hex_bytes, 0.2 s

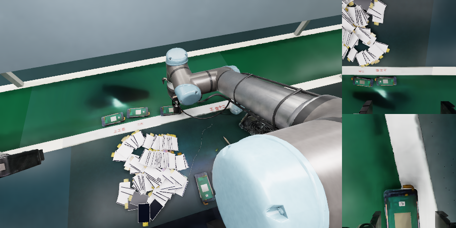R 22 676 436, 1 100 0, 5 0 -100, 72. L -305 319 77, -11 89 45, -97 1 -25, 87. Camera 735, 0 87 50, 100 0 0

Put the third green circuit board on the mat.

7D47EC8217FE8007D62DD800800800800800800007
